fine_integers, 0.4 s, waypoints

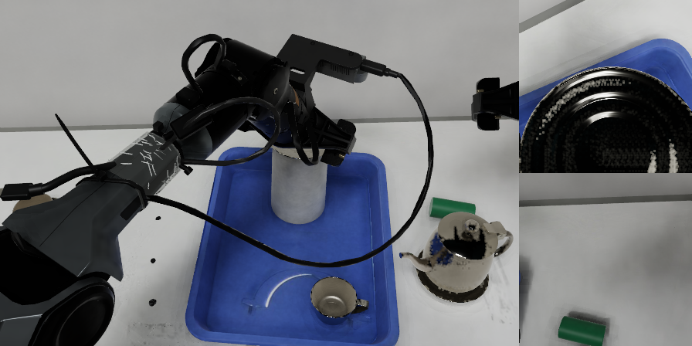R 488 -305 209, 67 0 -74, -1 -100 0, 99. L 521 -52 143, 49 -29 -82, -52 -86 0, 99. Camera 13 -1 620, 68 1 -73, -1 -100 -3
48794,-30523,20866,-29288,101,-11305,9883,52116,-5165,14344,27535,-7716,8573,9906

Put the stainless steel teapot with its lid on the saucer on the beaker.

43498,-26045,19399,-30089,3502,-9032,9956,50959,-3063,17365,27191,-6032,8531,9977
